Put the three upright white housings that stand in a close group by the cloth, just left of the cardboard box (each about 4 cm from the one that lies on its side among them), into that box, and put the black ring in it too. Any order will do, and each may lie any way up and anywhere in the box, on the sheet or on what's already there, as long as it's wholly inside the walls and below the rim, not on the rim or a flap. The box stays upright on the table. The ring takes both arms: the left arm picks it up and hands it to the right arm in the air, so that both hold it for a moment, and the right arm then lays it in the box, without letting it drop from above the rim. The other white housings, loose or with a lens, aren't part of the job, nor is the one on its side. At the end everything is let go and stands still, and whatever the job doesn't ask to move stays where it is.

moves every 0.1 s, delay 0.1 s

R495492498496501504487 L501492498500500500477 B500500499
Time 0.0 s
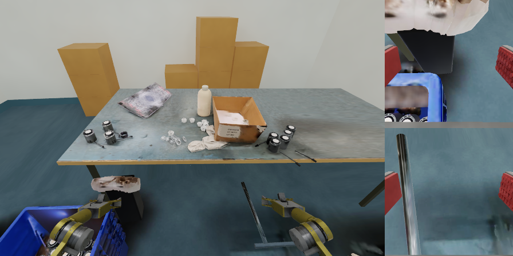C535 R605704379501568573600500499085e610645238 L395707378499570571600500500085e389645238 E500536

R489487495492503507487 L503489494499501500477
R484478497491504510492 L504486495499501500485
R480474496489504512500e528493532 L504486494
R480471496488504512500e532490537 L504486494500500501505
R484472496488503511500 L504486494
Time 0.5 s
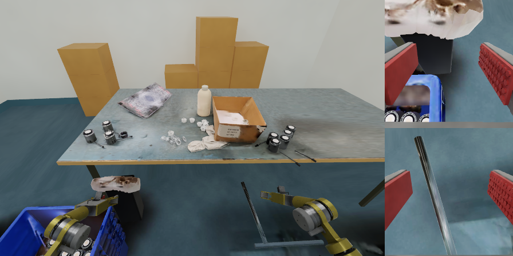C535 R598694376493579560598517490070e615643250 L395698376499570571600500501060e389645237 E500536

R482471497489504513500 L505486494
R481472496489505513500 L504486495
R480472496488505512500 L504485495
R480472496488504512500 L505485494
R480471497488504513500 L505486494
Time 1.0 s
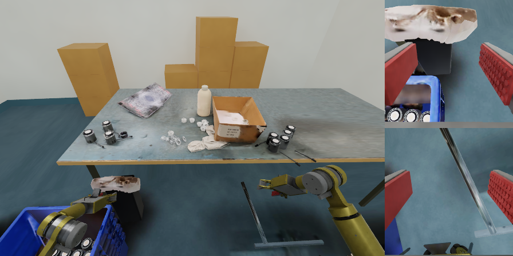C535 R588679373477588542590535475070e616638269 L397689373499570571600500501060e390645237 E500536

R481471497488505513500 L504486495
R481471496488505513500 L504486495
R480472496488504513500 L505485495
R480472496488504512500 L505485495
R481471496488505512500 L504485495
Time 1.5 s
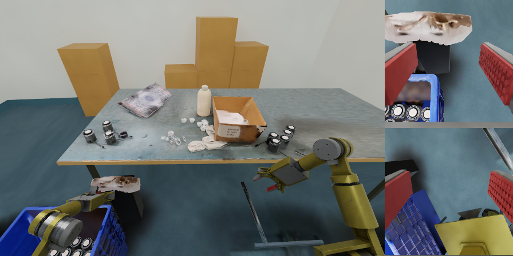C535 R578664370459588523577548457070e611628286 L398680370499570571600500501060e391645237 E500536

R481472495488504513500 L504485495
R481471495488504513500 L504484494
R481471495488505513500 L504484494
R480470494488505513500 L504484494
R481470494487504512500 L505484494
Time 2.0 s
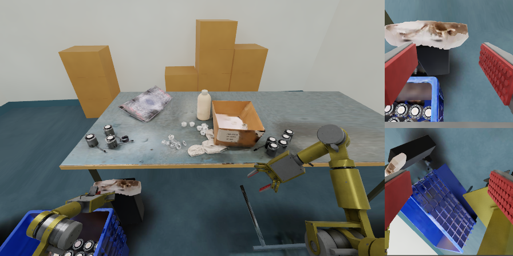C535 R572656362439579509559552438070e611620289 L403676364499570571600500501060e395643231 E500536

R481471494487504512500 L505484495
R481470494488505513500 L505484495
R481471494488505513500 L505484494
R481470494487504513500 L505485494
R481470494487504513500 L506485494
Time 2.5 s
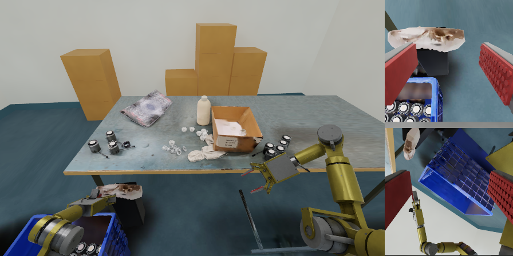C536 R561661362422563498540547422070e607625295 L404686365499570571600500501060e396651231 E500536

R481471495488505513500 L507484494498501500500
R481470494488505513500 L508484493497501500500
R482470494487505513500 L514477493490500501500
R490483496493502507500 L511484493491501500500
R489483496493502507500 L514475497492502499500e533479523
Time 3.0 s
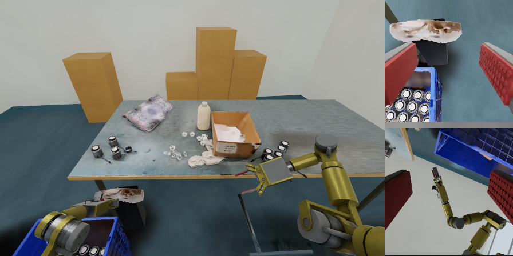C536 R552648356410542492524536410070e606616293 L409679357499576565600500502060e403642232 E500536

R483474495488504511500e498493495 L518471488484500501500e572479548
R482470494487505513500e494502494 L528460493484499499500
R482473494488505513500 L530461493483500498500
R481473494488504513500 L526460494483501499500e504476573
R481472494488504512500 L525460494484501500500e499471568
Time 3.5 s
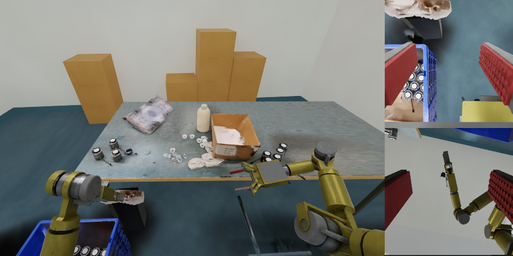C537 R540645356402521493511518402070e599624292 L416673352500592539600499503060e421641260 E500536

R481472495488505512500 L521461494484501501500
R488482496493503509500e491510488 L517472496489501500500
R494492497497501504500e502508491 L511483499494501500500e495485524
R497497498497501502500 L507490497494500501500e488490519
R497496498498501502500 L503491498495501502500
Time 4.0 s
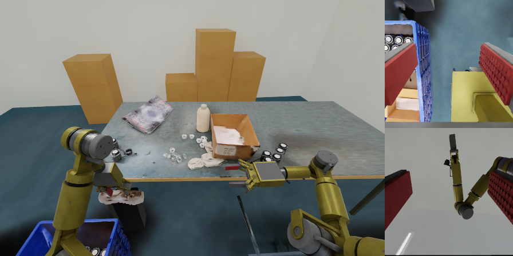C537 R533635354400505497503504400070e593627288 L426658348501598518600498503060e422628284 E500536

R497496498498501502500 L505492498496501501500
R497496499498500502500 L505493498496500500500e491492512
R498496499499500502500e508506495 L505494498496501500500e486493512
R498497499499501502500e509508492 L502495498497501501500
R498499497 L502495498497500501500
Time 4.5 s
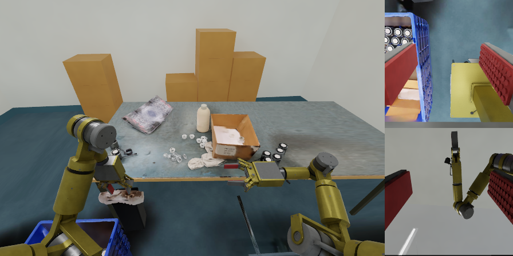C537 R532633354400501498502501400070e594629286 L429654348501599511600498502060e418623291 E500536

R498499498 L502498499e489496507
L502498499e484497508
Re509504497 L500497498498501501500
Re511505496 L501497498497501501500
R501502498 L501498498
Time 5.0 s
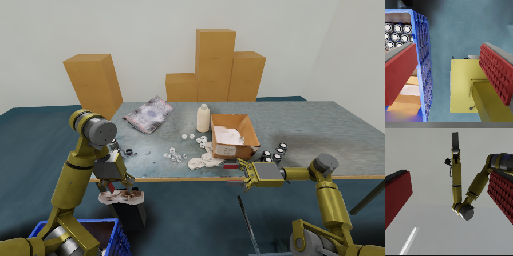C537 R531632354400500499501501400070e595631284 L430652347501600508600499502060e415621294 E500536

L501498499498500501500e486495508
L502498499e482494510
L498498499498501501500
Re512504497 L500499498
Re513504497 L501499499
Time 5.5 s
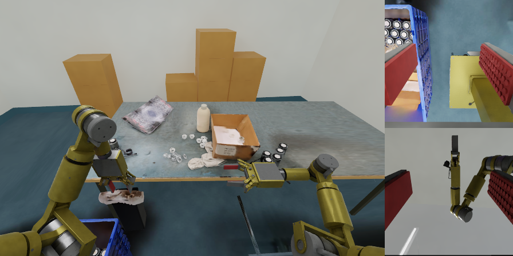C537 R531633354400500499501501400070e596631284 L431650346501600505600499502060e411618297 E500536

L501499499e486495507
L500500498498501501500e482494508
L498500499
L500499499
Re511502498 L500499498498500500500
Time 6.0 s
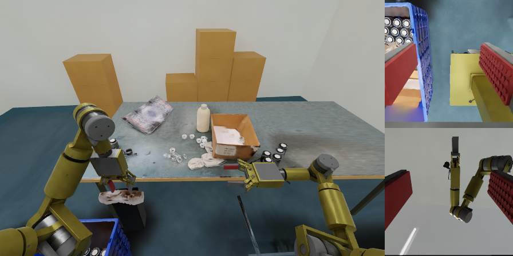C537 R532633354400501499501501400070e599632283 L432649346501600503600499502060e407616300 E500536

Re512502498 L501500498e486493507
L501500499e483493507
L497499499499501502500
L500499499498500501500
hold
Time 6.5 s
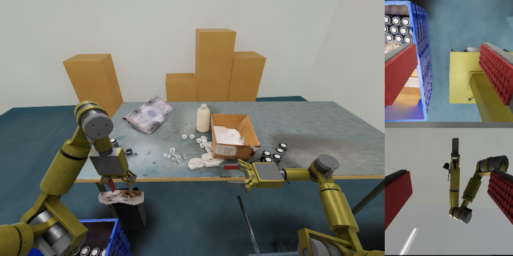C537 R532633354400501499501501400070e601632282 L432648346501600501600499502060e404614302 E500536

Le490496504
Re507501499 L499501499e490496503
Re506501500 L497501499
hold
hold
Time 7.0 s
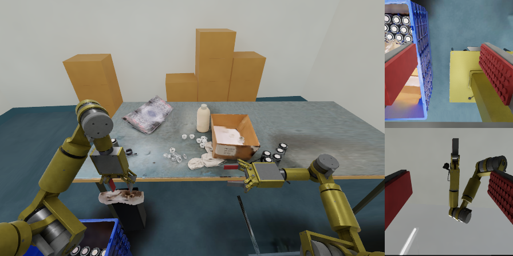C537 R532633354400501499501501400070e603633282 L432647346501600501600499502060e402613302 E500536

hold
hold
hold
B505500500
B510501501
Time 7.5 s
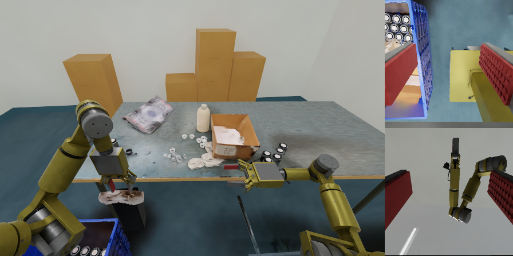C537 R532633354400501499501501400070e603633282 L432648345501600500600499502060e402613303 E500536

B515501502
B518502502
B519502502
B519502502
B519502502
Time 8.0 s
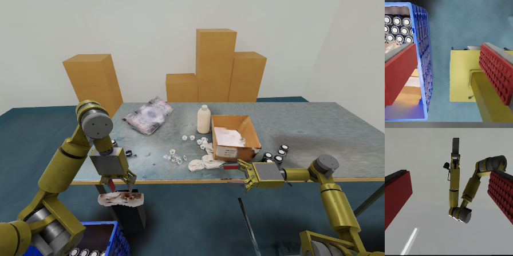C536 R528632355400501499501501400070e600632282 L429647347501600500600499502060e398612304 E500536

B519502502
B519502503
B519502503
B519502503
B519502502
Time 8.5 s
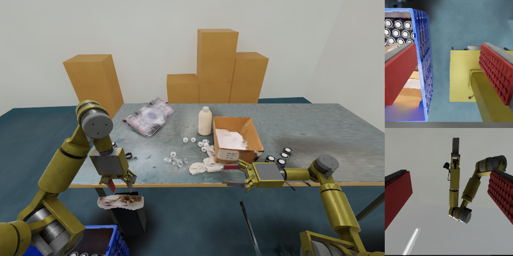C536 R530633356400501499501501400070e601633283 L431648348501600500600499501060e400613306 E500536

B519502502
B519502502
B519502503
B519502503
B519502503
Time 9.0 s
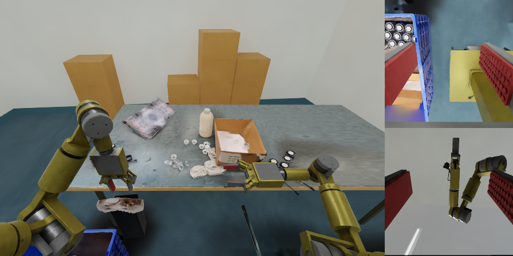C536 R535630357400501500500501400070e605630284 L435645351501600500600499500060e404610309 E500536

B519502502
B520502502
B520502502
B520502503
B519502503
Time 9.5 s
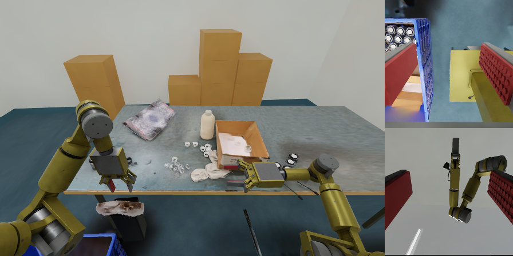C536 R530629356400501499501501400070e601629284 L431644349501600500600499501060e400609306 E500536

B519502503
B519502503
B519502502
B519502502
B519502503
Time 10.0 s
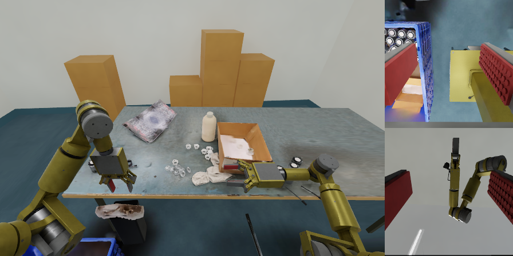C535 R532630358400501499501501400070e603630286 L432645350501600500600499501060e401610307 E500536

B519502503
B519502503
B519502502
B519502502
B519502502
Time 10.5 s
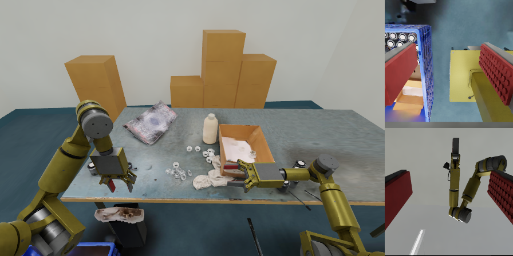C535 R529633361400501499501501400070e600633289 L430648353501600500600499501060e399613311 E500536

B519502503
B519502503
B519502503
B519502502
B519503502
